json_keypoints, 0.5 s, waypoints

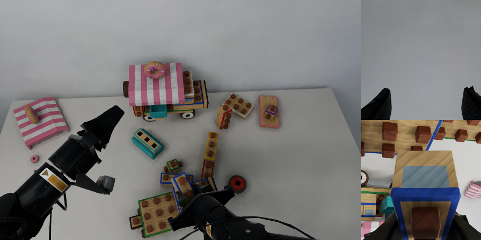R 201 -10 198, 63 37 -69, -45 89 7, 31. L 296 128 374, 79 -61 2, 32 39 -86, 56. Camera 14 15 800, 54 -3 -84, -5 -100 0
{"right": {"points": [126.1, -54.6, 280.6, 212.7, -32.9, 196.4, 189.6, 12.8, 200.0]}, "left": {"points": [201.1, 201.0, 371.4, 308.4, 142.7, 340.9, 283.7, 112.8, 406.6]}}

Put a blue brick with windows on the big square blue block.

{"right": {"points": [149.3, -16.4, 274.5, 211.5, -9.1, 171.6, 206.9, 10.3, 172.1]}, "left": {"points": [200.8, 208.6, 385.0, 310.8, 153.9, 356.7, 286.0, 124.0, 423.4]}}
